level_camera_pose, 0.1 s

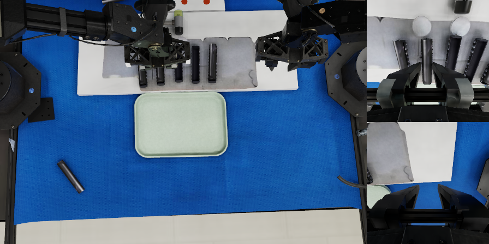R 235 830 298, 0 100 -4, 100 -1 -4, 36. L -62 878 317, -2 100 8, 100 1 6, 20. Camera 925, 0 98 19, 100 0 0
R559708324500600496600499496036 L485719329498600508600501506020

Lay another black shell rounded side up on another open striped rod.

L485719329499600508600501505036
